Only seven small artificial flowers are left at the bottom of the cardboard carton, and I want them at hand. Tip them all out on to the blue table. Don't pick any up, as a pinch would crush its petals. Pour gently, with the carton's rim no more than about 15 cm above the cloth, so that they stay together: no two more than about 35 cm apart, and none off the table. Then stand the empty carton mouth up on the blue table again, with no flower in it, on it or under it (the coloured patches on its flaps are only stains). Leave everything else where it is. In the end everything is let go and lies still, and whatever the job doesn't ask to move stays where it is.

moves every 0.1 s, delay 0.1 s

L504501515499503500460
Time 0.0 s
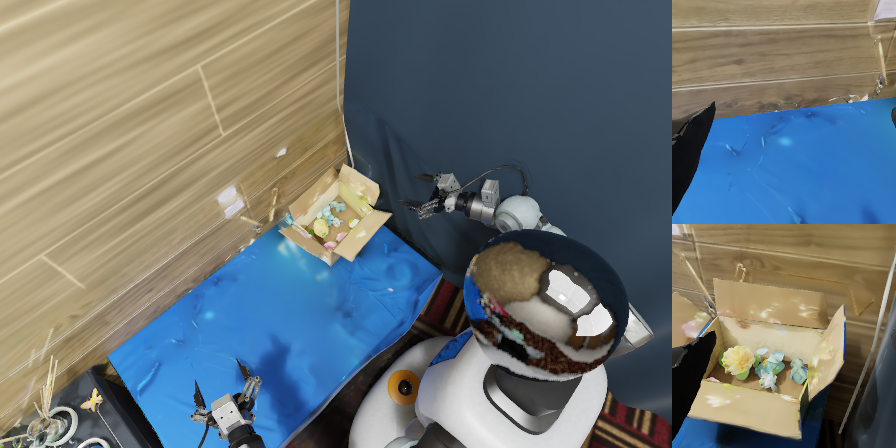C559 R553735421415524547548496588092e672746321 L439733301454525585588497548093e537737178

L508502529498505500460
L510502535498506500461e460491495
L511503535497507500479e456485494
L512504535497507500491
L510504534497506499500
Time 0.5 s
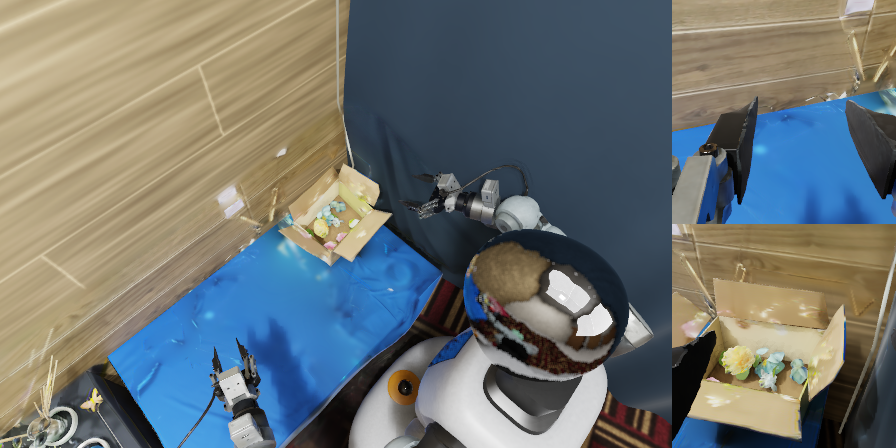C559 R553735421415524547548496588092e672746321 L443734316462528588592499540047e521734178

L511504535497507499500e452484504
L510503535498507500500e448477504
L510506534497506500500
L510506534497506500500
L510504534497507500500e455483517
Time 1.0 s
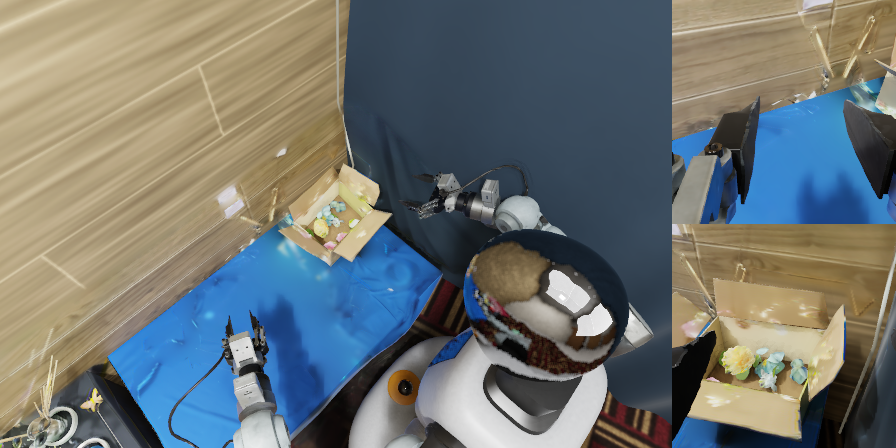C559 R553735421415524547548496588092e672746321 L448735335473532591596500529046e499729183

L509505533497507500500e456482519
L508505533497506500500
L509505534497506499500
L509504535497507500500e473506532
L509504534498507500500e473502532
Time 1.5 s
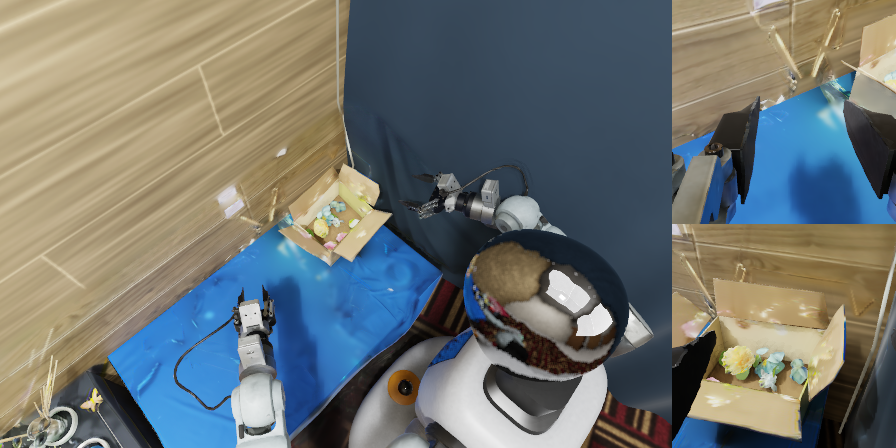C559 R553735421415524547548496588092e672746321 L454737352484537591599501517046e481729196

L509506533497507500500
L510506534497507500500
L509504535497507500500e479503536
L509505534497507499500e478496534
L508506533497507500500
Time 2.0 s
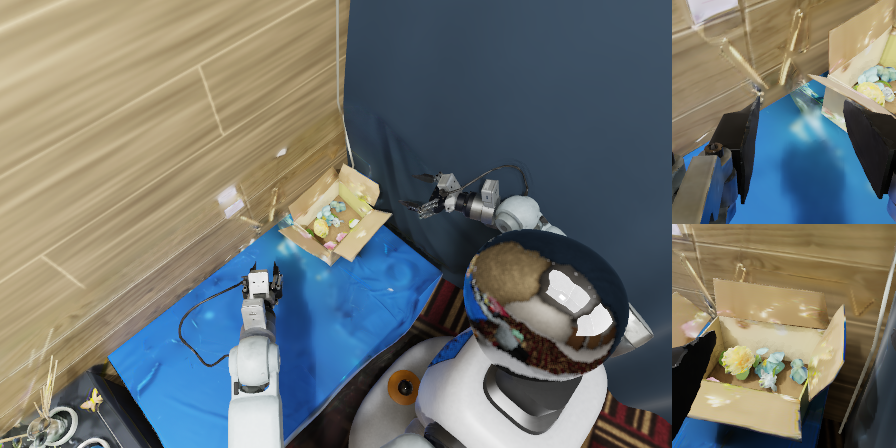C559 R553735421415524547548496588092e672746321 L460739370497542591600501503046e470731214

L509507534497507500500
L509507534497507500500
L508507533497506499500e482487535
L508507533496506499500e480481534
L507507533496507501500
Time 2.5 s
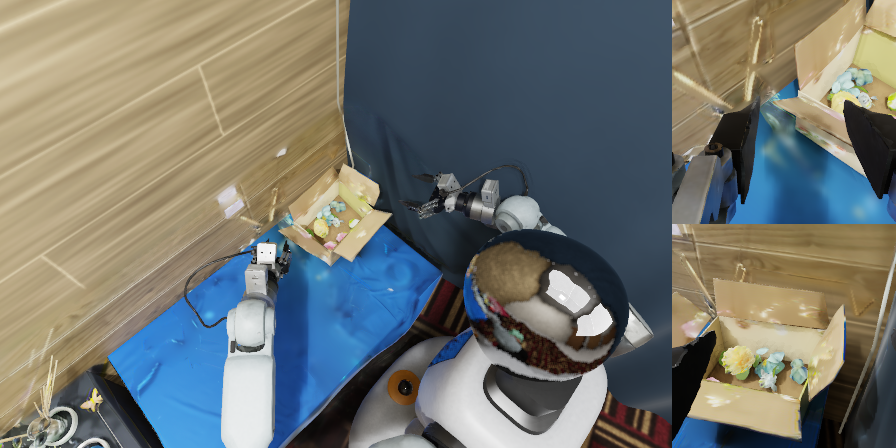C559 R553735421415524547548496588092e672746321 L466742388509546588599500490046e462730233

L509508534497508500500
L508510533496507500500
L507509533496507500500e489479538
L508507533496507500500e488474537
L505509532496507500500
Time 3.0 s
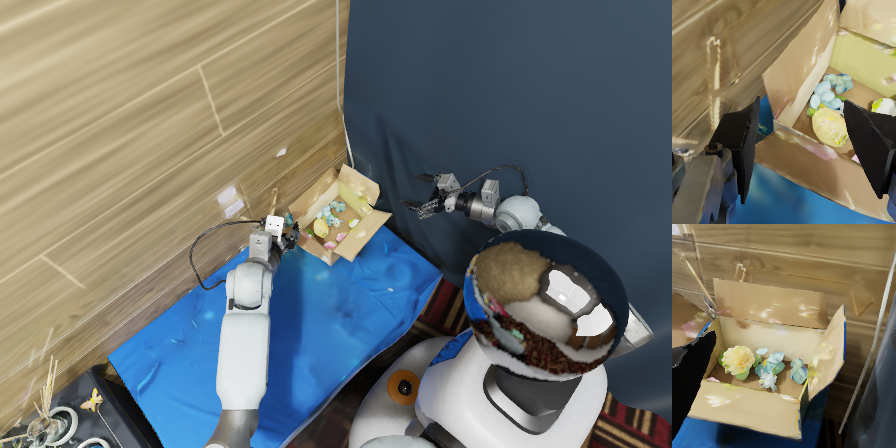C559 R553735421415524547548496588092e672746321 L472745405522551583597499475046e457723253

L508509533496508500500
L506511532496507500500
L506509533496507500500e501476542
L506511533496507500500e504474543
L504509530496506501500
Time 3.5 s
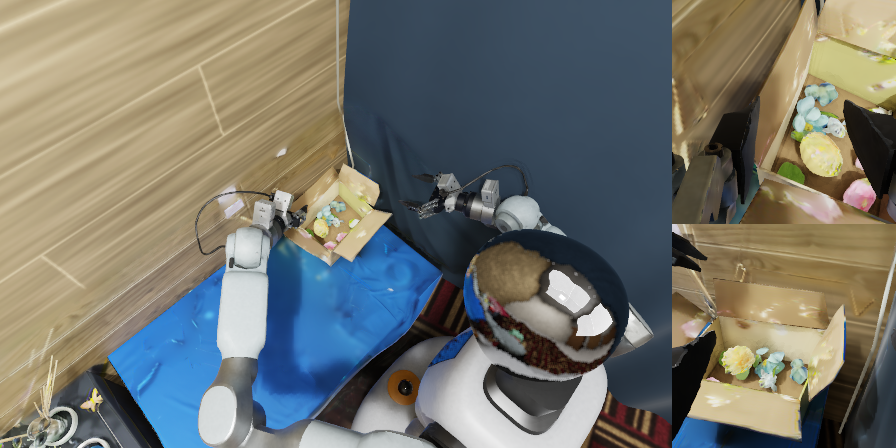C559 R553735421415524547548496588092e672746321 L479748423535556575592496461046e457714274

L500508518497503500500
L499506515498503500500
L500507515498504500500
L503505515498503501500e508484523
L499505512498502501500e506485518
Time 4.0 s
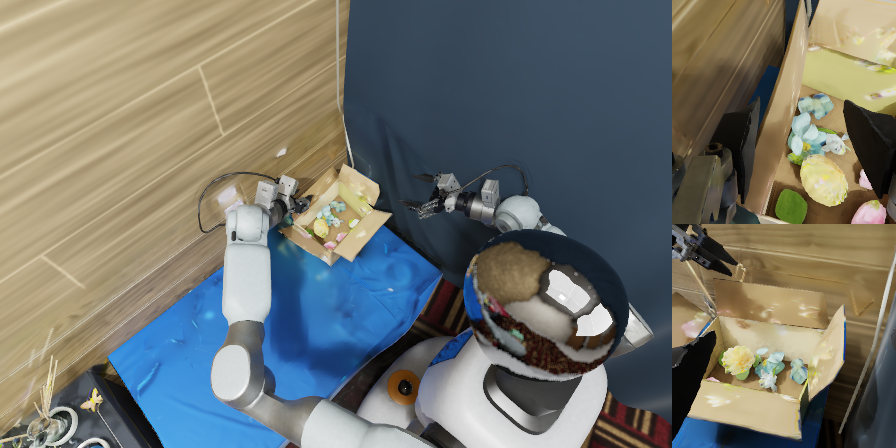C559 R553735421415524547548496588092e672746321 L483751433541559569588494453046e462708289

L499504509
L499504507499501500500
L500504506499502500500
L500503507
L500503507499502500500
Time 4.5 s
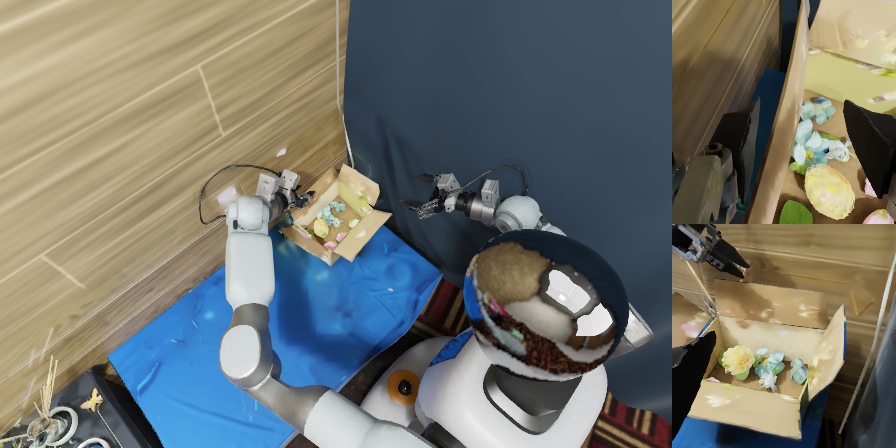C559 R553735421415524547548496588092e672746321 L484753437544560567586494450046e465703296

L501503506e507490513
L497502504e503492507
L496502500
L498501500
hold
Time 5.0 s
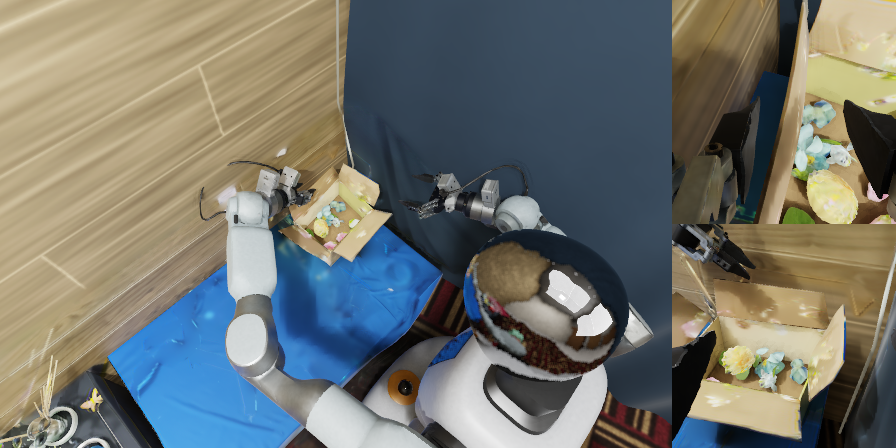C559 R553735421415524547548496588092e672746321 L484753439545561566585493448046e467701300

hold
L501515505500500500484
L503529510500500500484
L504526506499500500488
L500519504499500500495
L499518506
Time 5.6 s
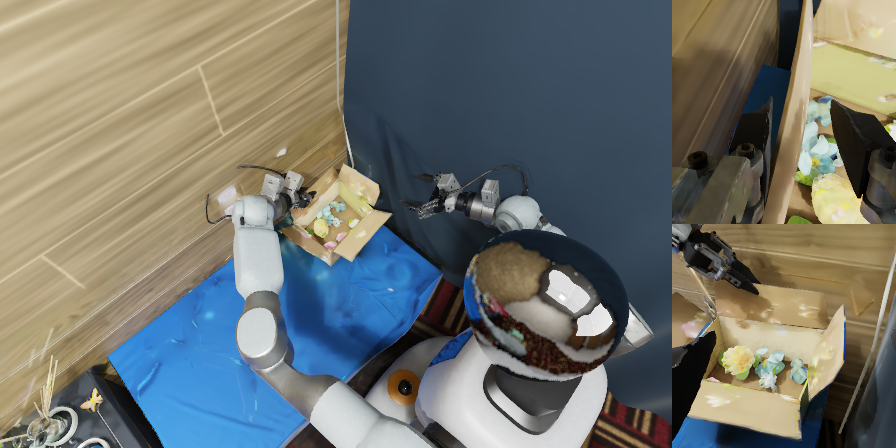C559 R553735421415524547548496588092e672746321 L486761442545561566585493448031e471705304

L501515503499500500481
L500507500499499500482
L498500500500499500487
L501499500500500500495
hold
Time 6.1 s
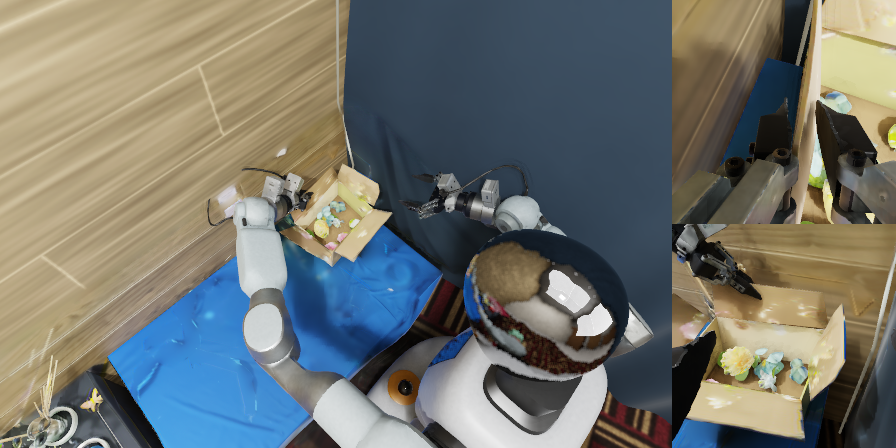C559 R553735421415524547548496588092e672746321 L486765443544561565585493448015e474706306

hold
hold
L501499500500500500494
L500500500500500500494
L500500500501500500495
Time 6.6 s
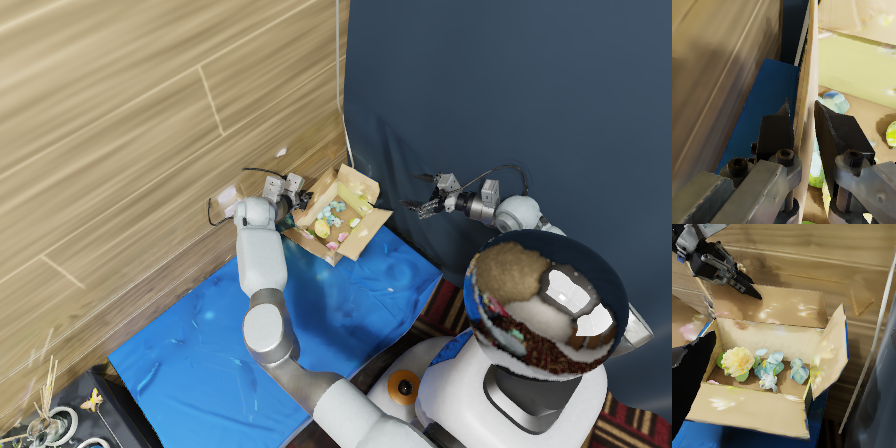C559 R553735421415524547548496588092e672746321 L486765443545561565585493448012e474706306

hold
hold
hold
hold
L499501500500500500490
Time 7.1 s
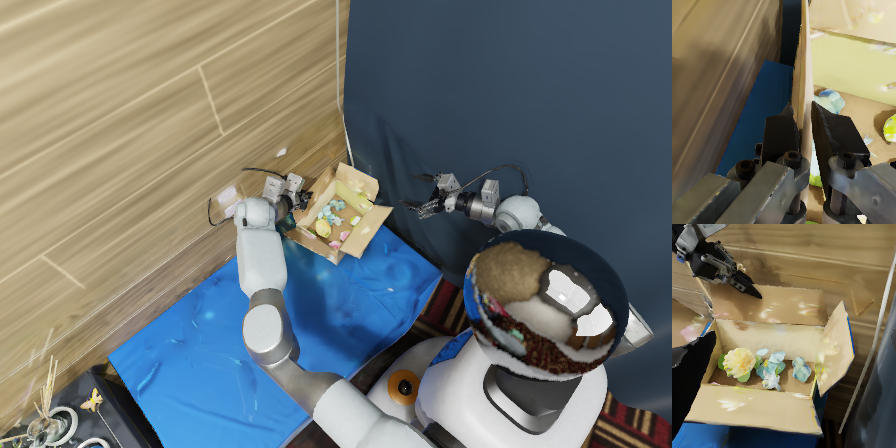C559 R553735421415524547548496588092e672746321 L486765443545561566585493448010e474706306

L499501500500500500490
L499501500500500500493
hold
hold
hold
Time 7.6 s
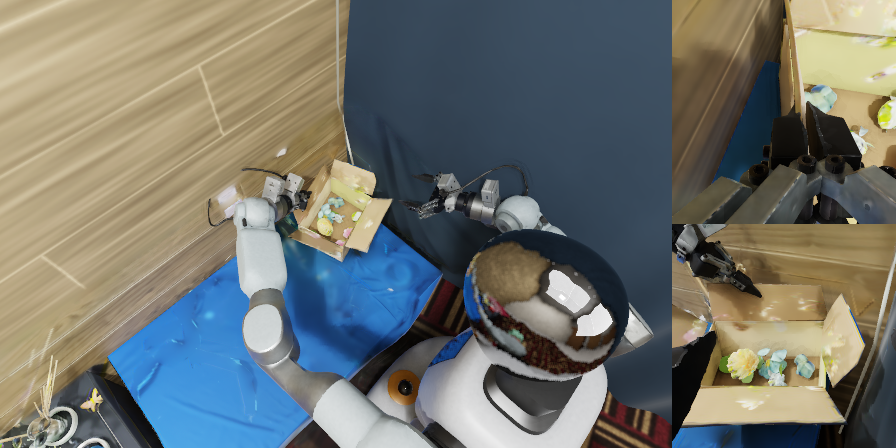C559 R553735421415524547548496588092e672746321 L486765443545560566585493448004e473706305

L503494498
L505488496
L509479492
L511471490
L509465489
L508464488
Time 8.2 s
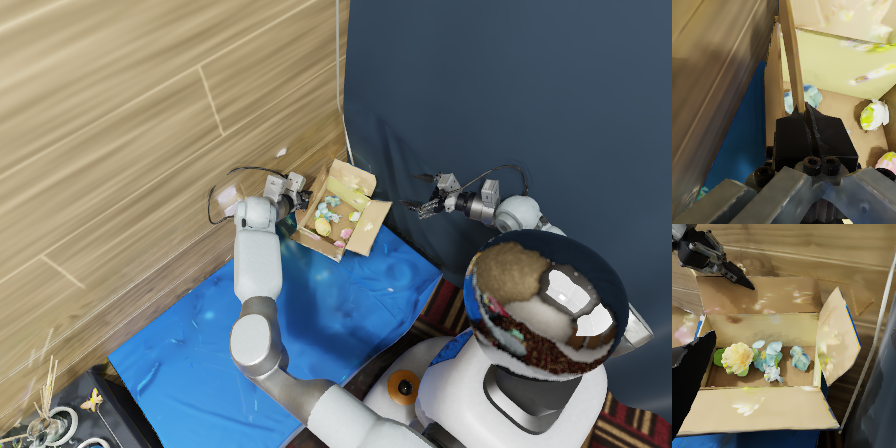C559 R553735421415524547548496588092e672746321 L487759439544562565586493449001e468704300

L506475493
L506487499
L505494501
L503495501
L503495501
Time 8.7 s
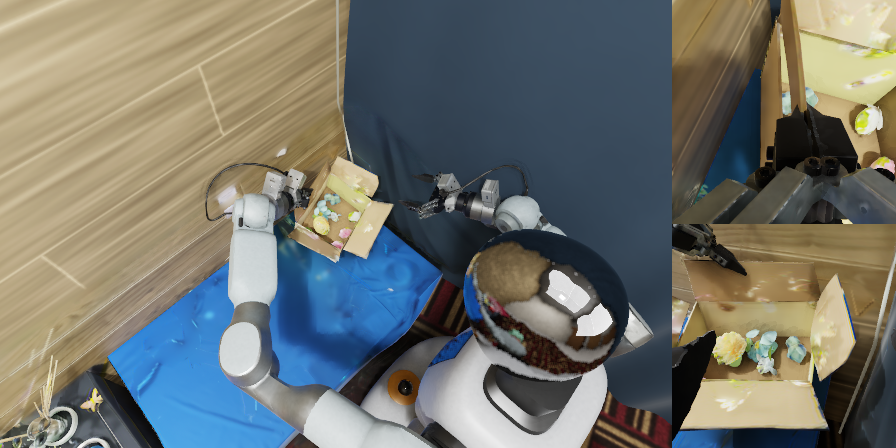C559 R553735421415524547548496588092e672746321 L488752436544561565585494448001e464702296

L503495501
L502496501
L502497500
hold
hold
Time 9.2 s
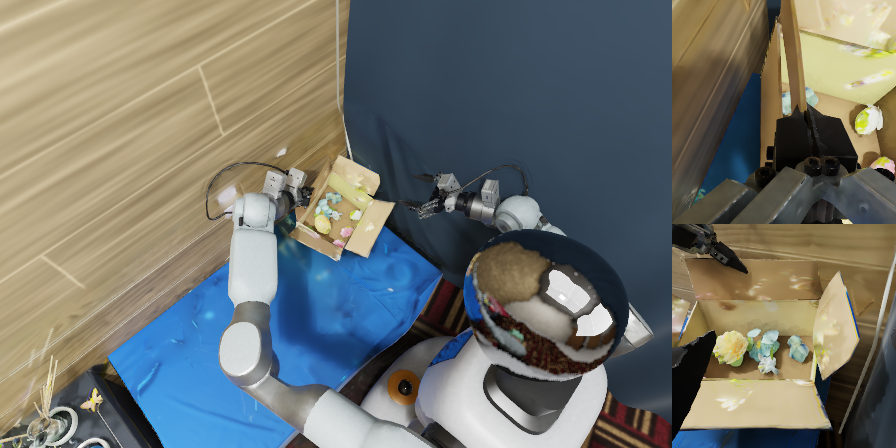C559 R553735421415524547548496588092e672746321 L489751437545561566585493448001e464701295

hold
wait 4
L504492487505500505499
L508483473510501509499
L515481466511503510499
L521481468511504510499
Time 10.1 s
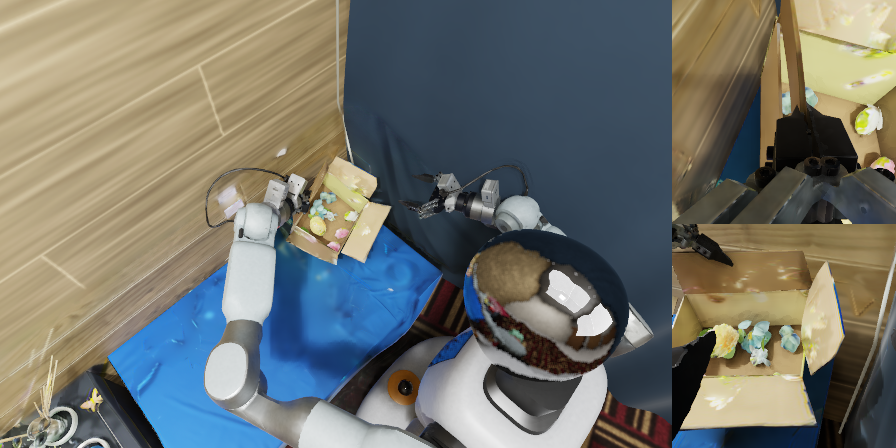C559 R553735421415524547548496588092e672746321 L488747430538558572586505449001e458702285

L519485474509503508499
L514487473510502509499
L512487469511502510499e490497461
L511491475508502508499e492495470
L511495474509502509499
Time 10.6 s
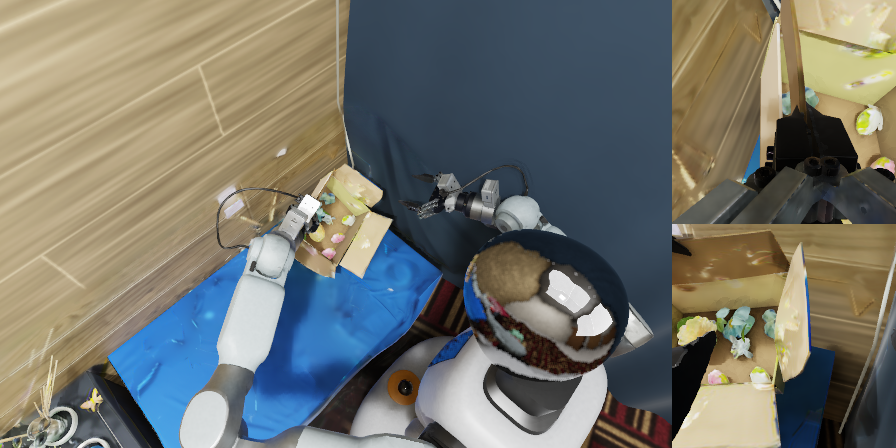C559 R553735421415524547548496588092e672746321 L493739415531550581582529451001e452703265

L509494468512501512499
L507500475507501508499
L512500476507502508499
L506497470511500512499
L504502464511499513499
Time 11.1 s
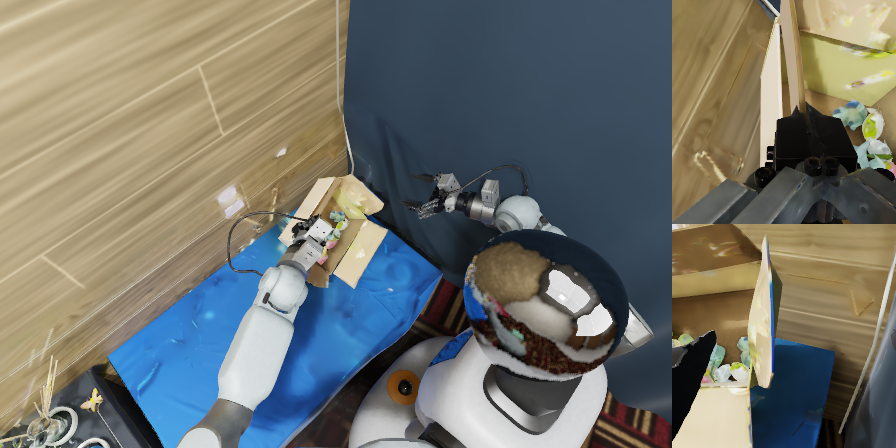C559 R553735421415524547548496588092e672746321 L495736402523540589574552458001e450703249

L508502466512500513499
L506500469512500514499e506509465
L504502470511500514499e507508468
L503498474511499514499
L501498476510499515499
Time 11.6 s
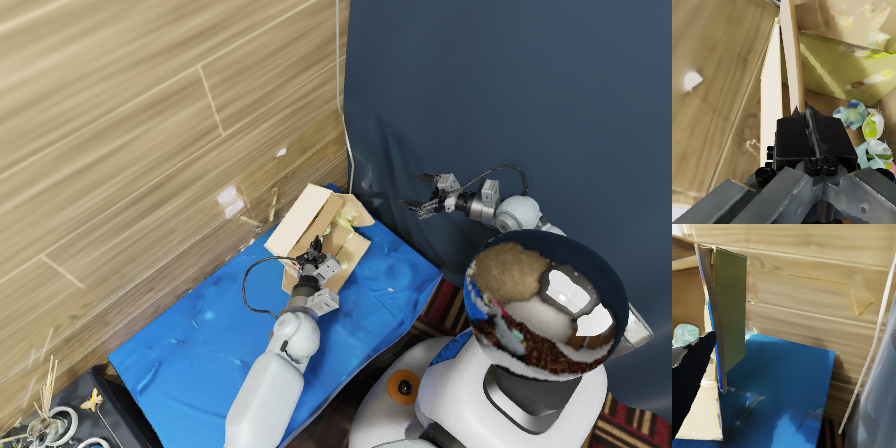C559 R553735421415524547548496588092e672746321 L495736385512524596558577474001e452705231

L502499479510499515499
L500500481510499515499
L500504483509499515499
L499506485508498516499
L499509489508499516499
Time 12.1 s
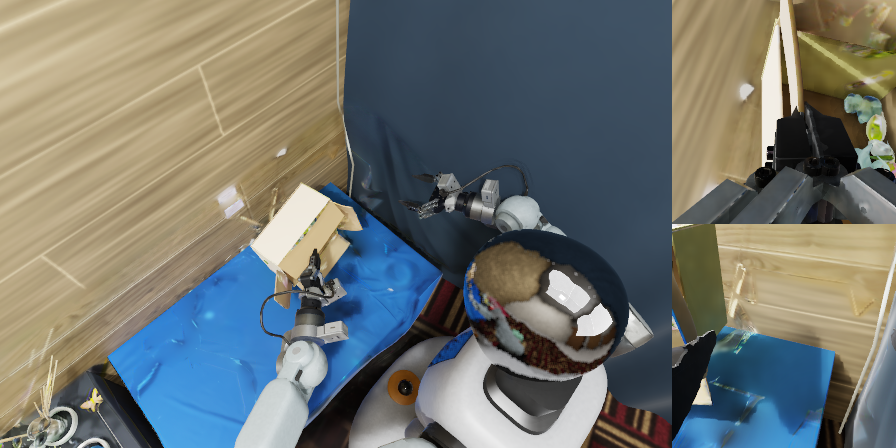C559 R553735421415524547548496588092e672746321 L494736376505508600533594491001e455706223

L499510491508499516499e505513496
L497514493507499515499e505514498
L498514495507499514499
L497512497505499512499
L499514497503500510499
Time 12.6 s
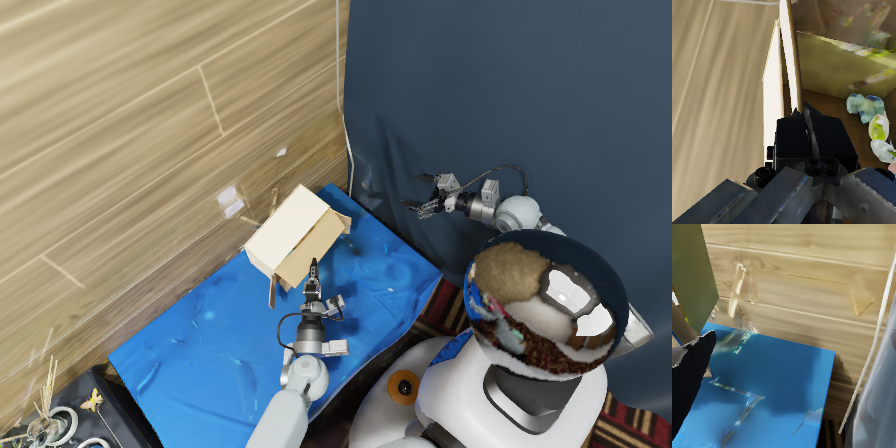C559 R553735421415524547548496588092e672746321 L493742372503495600506600505001e456711222

L500510498504500509499
L501510499503500507499
L501510499502501507499
L501509499503501507499
L500510499503500507499
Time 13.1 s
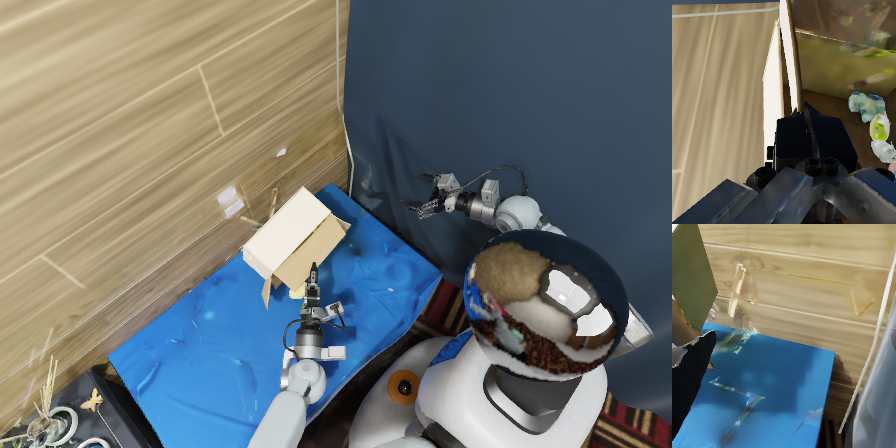C559 R553735421415524547548496588092e672746321 L493746371504489599492599511001e456713224

L501511499502500507499
L502511499503501507499
L502510499503501507499e503510502
L501512499502501508499e504510501
L500510499502501508499
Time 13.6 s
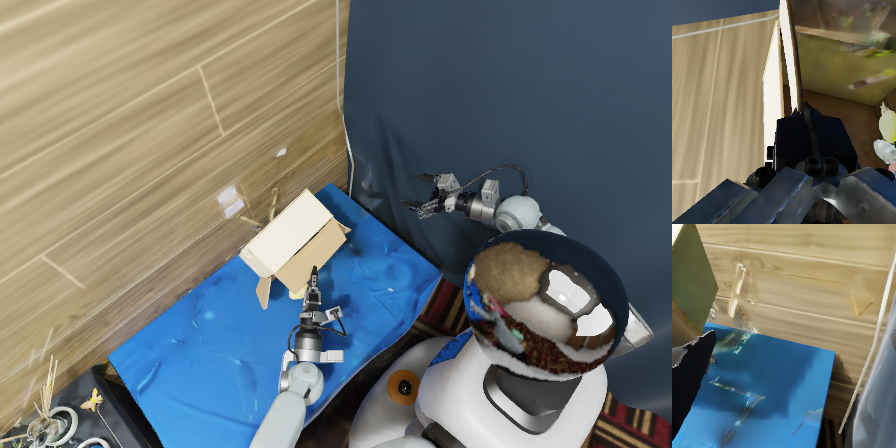C559 R553735421415524547548496588092e672746321 L493752371507485599480597516001e457717226

L500509500503500507499
L502510499503501507499
L504511499502502506499
L501510499502501506499
L502508499502501505499
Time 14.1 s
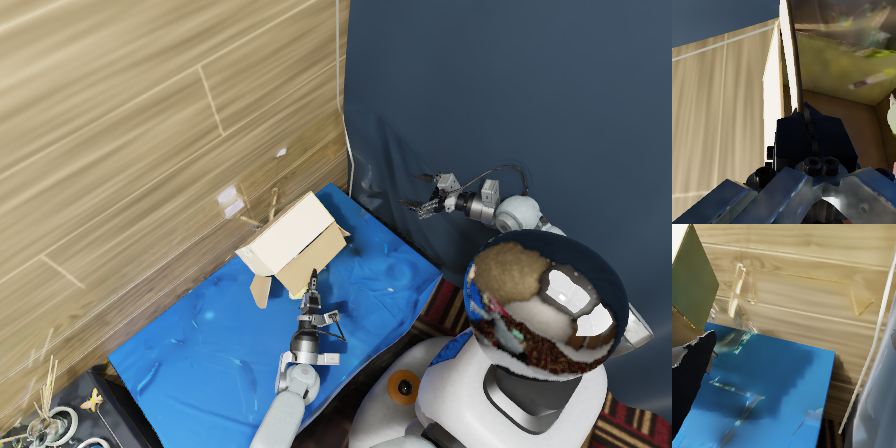C559 R553735421415524547548496588092e672746321 L493756371510482598469593520001e458720228

L503508498501501505499
L503508498502501505499e505509499
L503508499502501504499e505510498
L502505500
hold
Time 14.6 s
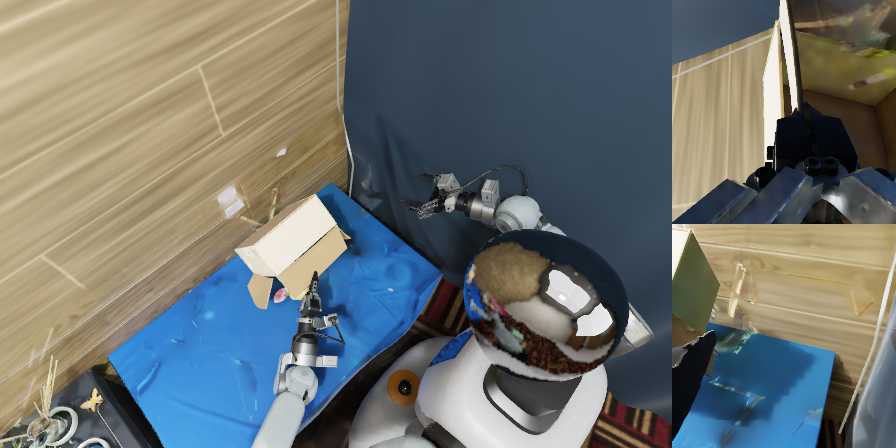C559 R553735421415524547548496588092e672746321 L493760371512480597463590523001e459723229

L502500499
L502500499
L502500499
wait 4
L498477500497499493499
L496453501494497486499
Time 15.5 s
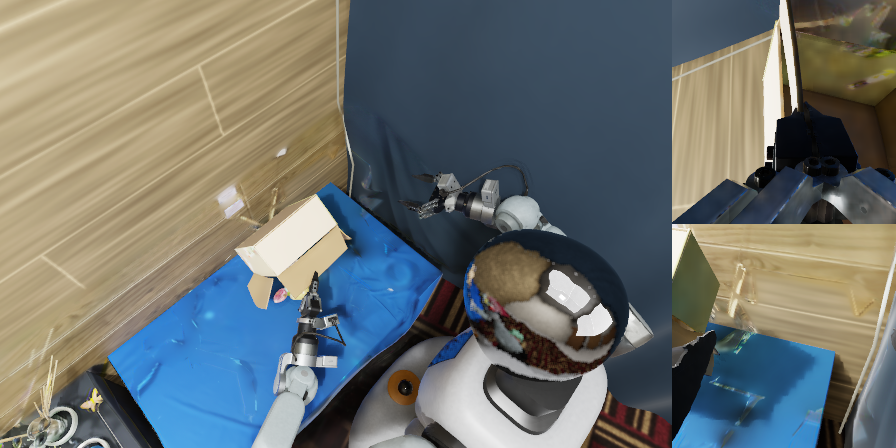C559 R553735421415524547548496588092e672746321 L493759370512481598464591522001e459722228

L496439500495496483499
L500442498496497482499
L497453495495497482499e504485475
L495458494495496482499e505488476
L493465492495495482499
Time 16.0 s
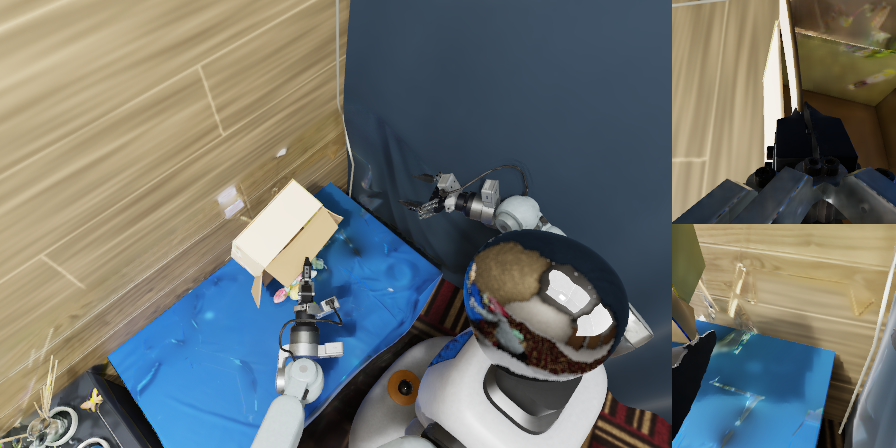C559 R553735421415524547548496588092e672746321 L488735370498491600492599509001e459711216

L493469491495495483499
L489476490495495484499
L487481489495495484499
L484489488495494483499
L483492487496493483499
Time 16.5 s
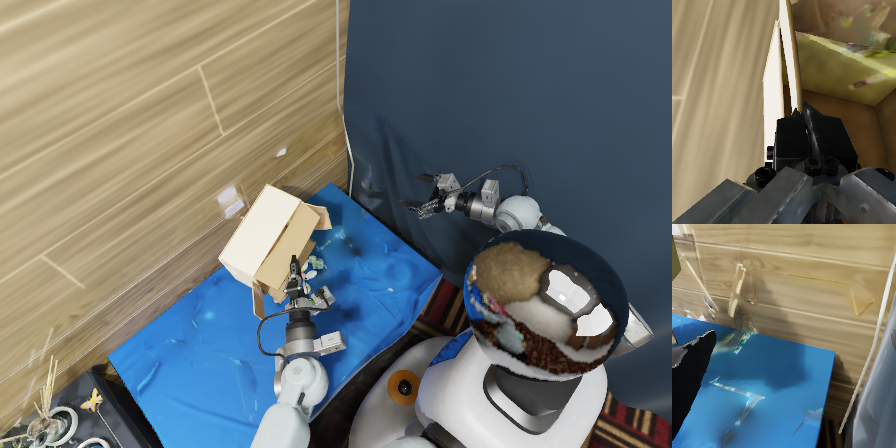C559 R553735421415524547548496588092e672746321 L481723365486505599524597499001e461704207

L482498486496493483499
L480499485496493484499
L477503484496492484499
L476504484497492484499
L475505483497492484499
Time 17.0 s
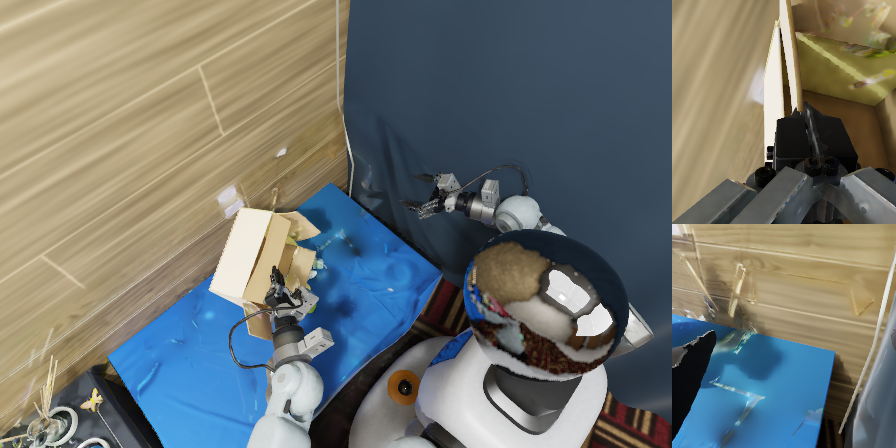C559 R553735421415524547548496588092e672746321 L469723358475519595554584497001e464698200

L473505482497492484499
L472505482498491484499
L469505481498491484499e510492486
L480502489499495491499
L480502488499494492499
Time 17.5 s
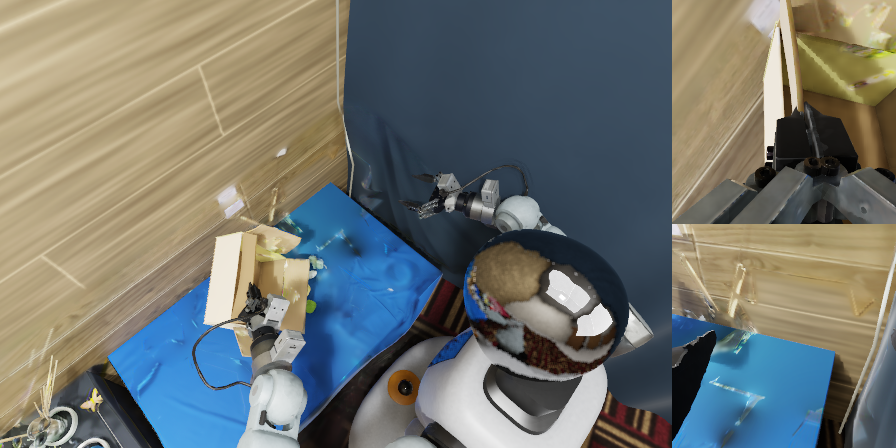C559 R553735421415524547548496588092e672746321 L454725349469532589576565503001e468693193

L476505484499492486499
L479502487500494491499
L478502488500494492499
L475507484500492487499
L477504487500494491499
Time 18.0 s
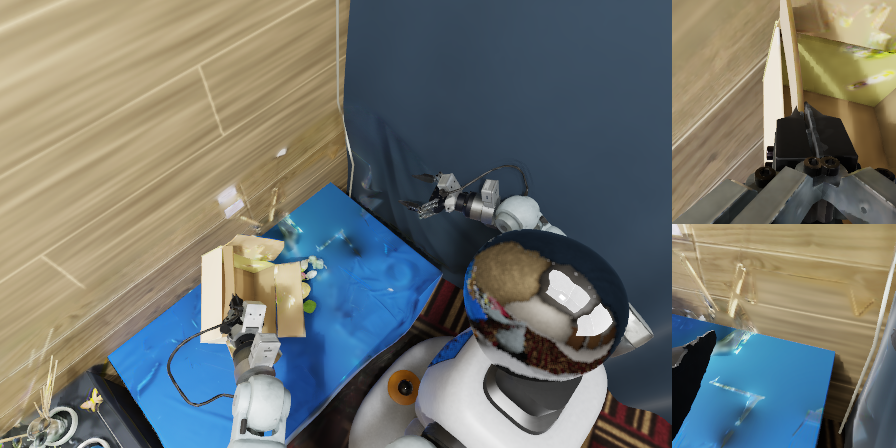C559 R553735421415524547548496588092e672746321 L444728343465540585586549512001e471689189

L478505487500494491499
L476509484501492487499
L477507486500493490499
L478509487501493490499
L476512485502492488499
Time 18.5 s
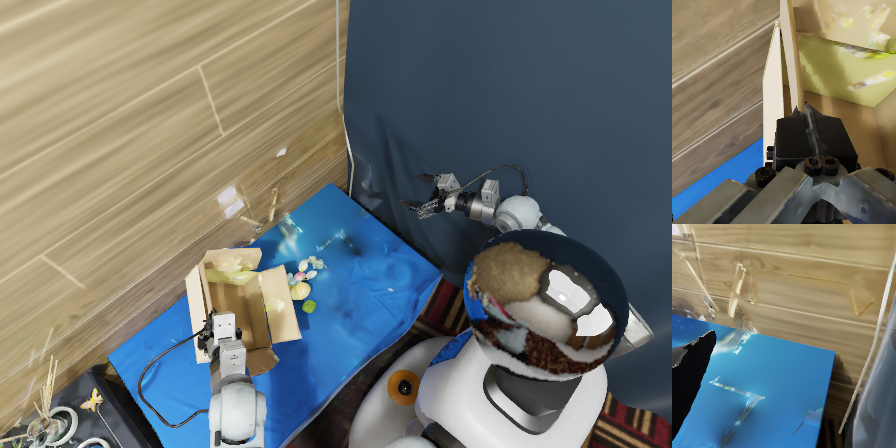C559 R553735421415524547548496588092e672746321 L431732336463547580592532524001e473687187

L477512485501493491499
L478515485501493490499
L477518484502492487499
L478517484501493490499
L478517485501493490499
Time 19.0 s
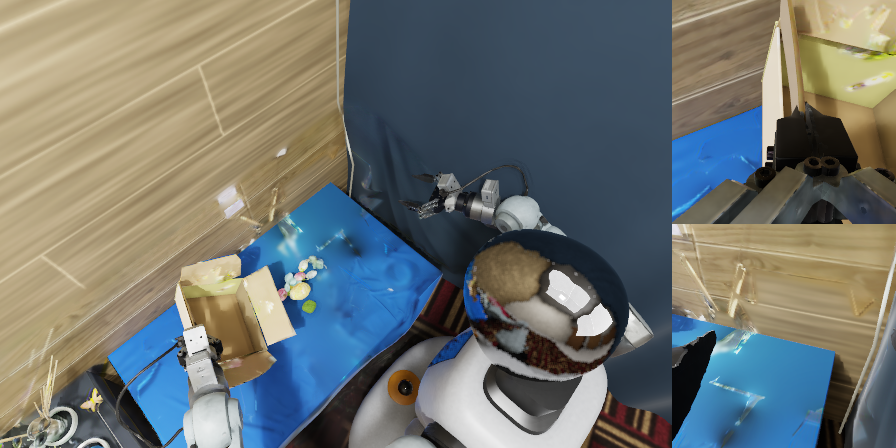C559 R553735421415524547548496588092e672746321 L419739329462552576592513537001e474686186

L478520484503492488499
L479519485502493490499
L480521485502492490499
L479521486504491488499
L482520487503493490499
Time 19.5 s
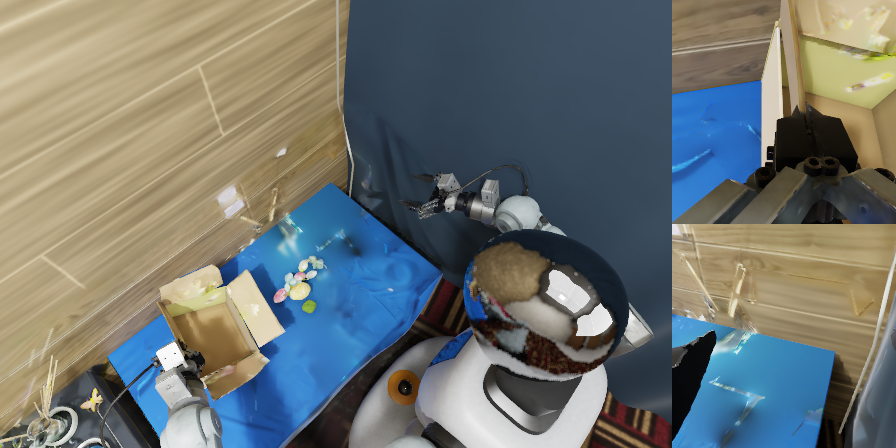C559 R553735421415524547548496588092e672746321 L408748321462557573587494550001e473686186

L483520488503494492499
L485520490503494492499
L487520490502494493499
L490514493502495494499
L494510496502497496499
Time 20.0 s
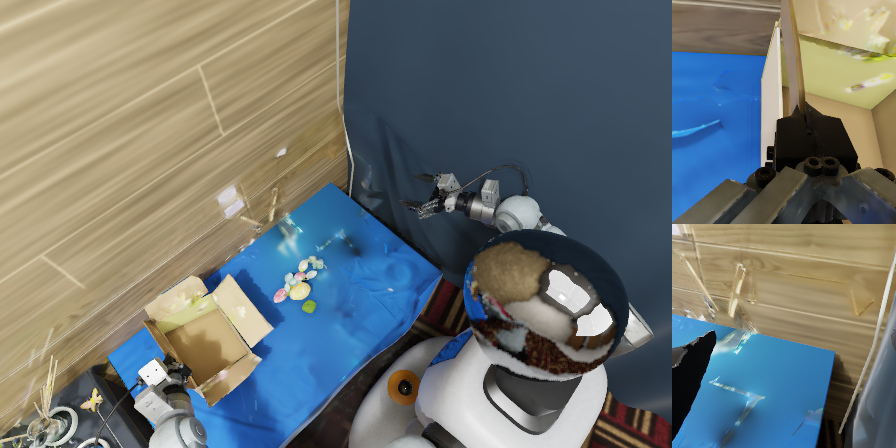C559 R553735421415524547548496588092e672746321 L400758316462559571579481559001e472688188

L497509498
L500510499
L501509500501500498499
L500508500
L500507500
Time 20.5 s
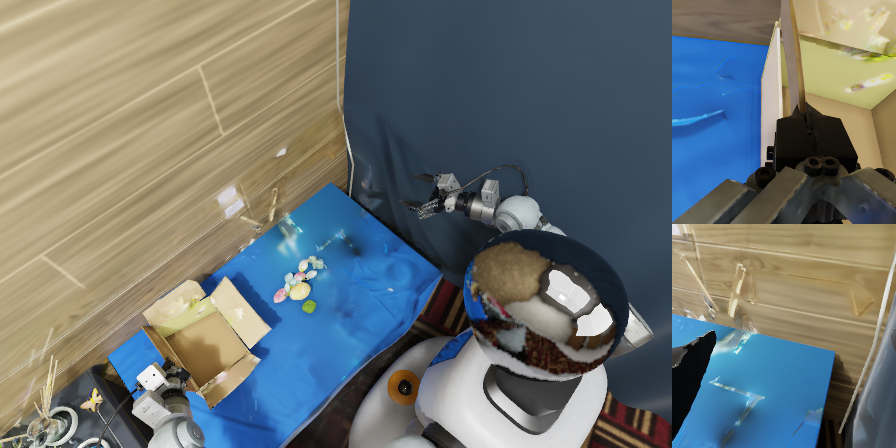C559 R553735421415524547548496588092e672746321 L398763315462559571577478560001e472689189

L501508500
L501507500
L501505500
L502504500
L502504500
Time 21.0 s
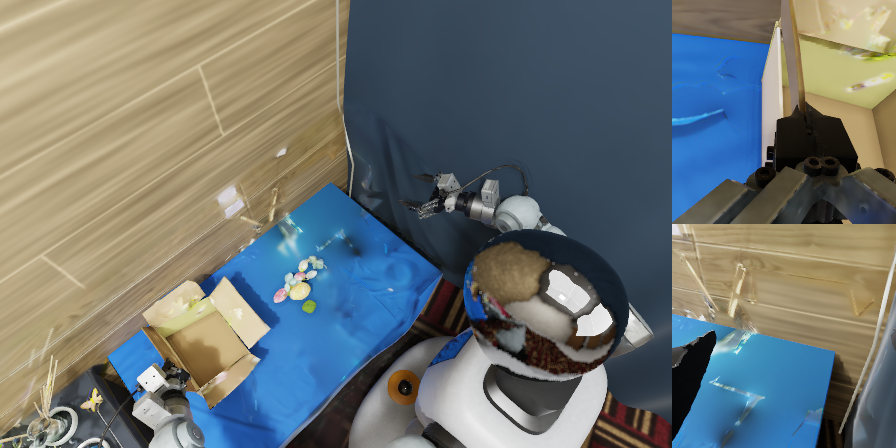C559 R553735421415524547548496588092e672746321 L398765315462559571577477560001e471690189

L502504500
L502503499
L502503499
L502503500
L502502500
L501502500
L501502499
L501502500
L501502500
L501502500
L501502500
L501502500
L501502500
L501502500
L501502500500500499529
L501502500500500499529
L499498500500499500524
L497494501501499501510
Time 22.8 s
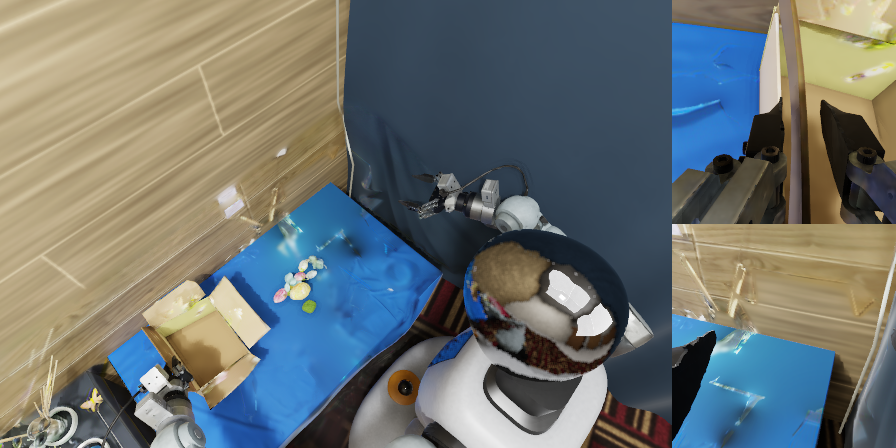C559 R553735421415524547548496588092e672746321 L399767314463560571576476560023e471690189

L498494501
L499497500
L499498501
hold
L500484497500500500515
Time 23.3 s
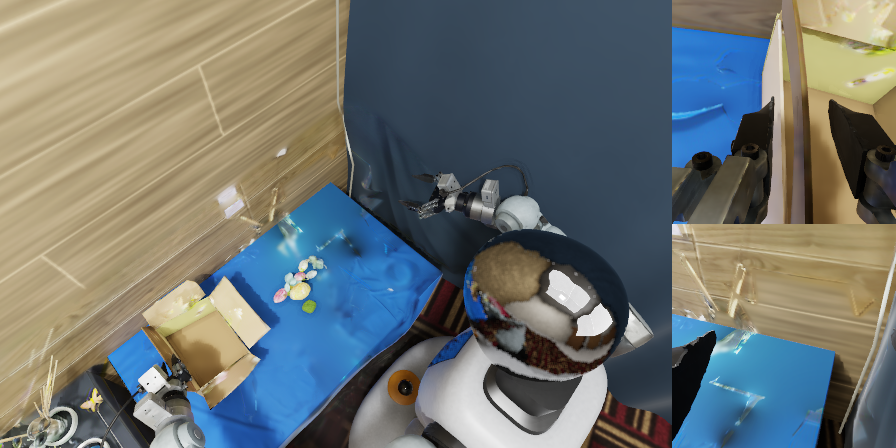C559 R553735421415524547548496588092e672746321 L398766314462559571576476560029e471690189

L500471493500500500515
L498454489500500501531
L501450488500500500524
L500467494501500501516
L500490499500501501506
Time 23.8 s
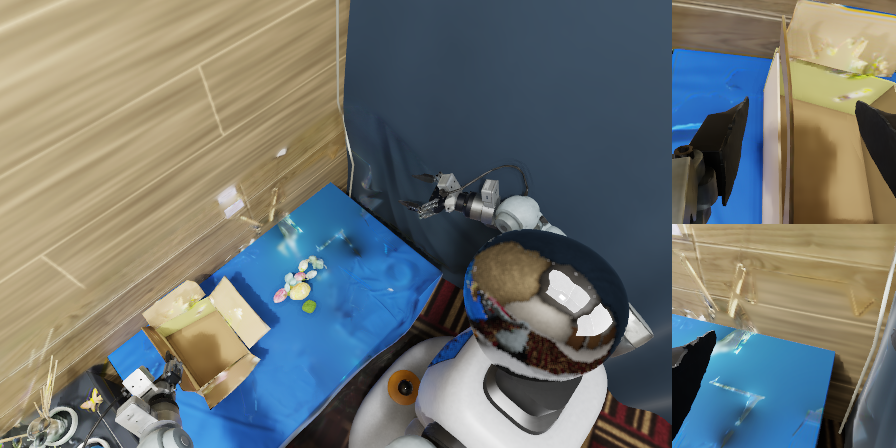C559 R553735421415524547548496588092e672746321 L398748310462559571576476561061e476683184

L502503500
L500502500
hold
hold
hold
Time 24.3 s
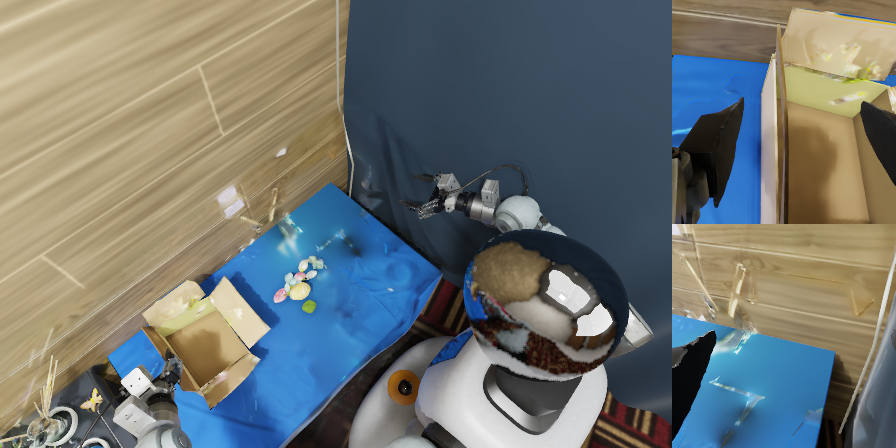C559 R553735421415524547548496588092e672746321 L398747310463559571577476560064e476683184

hold
hold
hold
hold
hold
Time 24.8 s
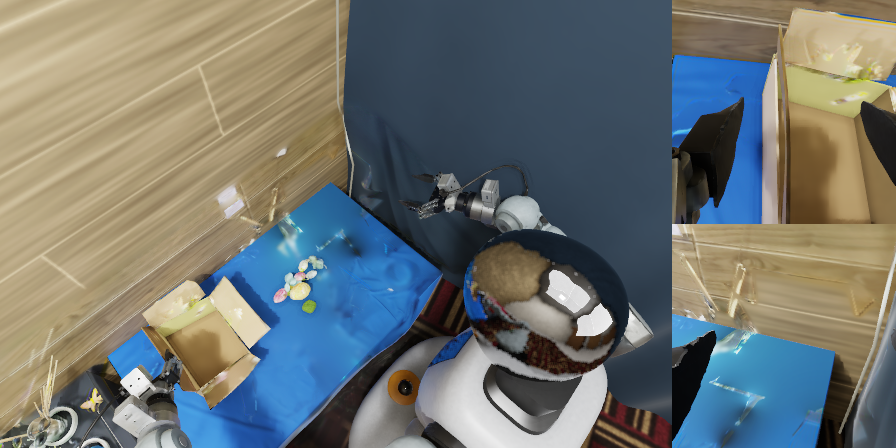C559 R553735421415524547548496588092e672746321 L398747310463560571577477560064e476683184

hold
hold
hold
hold
hold
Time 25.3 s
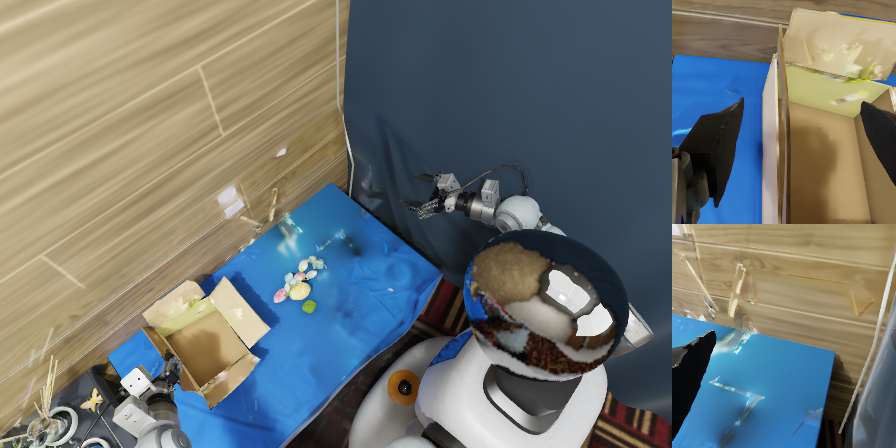C559 R553735421415524547548496588092e672746321 L398747310463560571577477560064e476683184

done
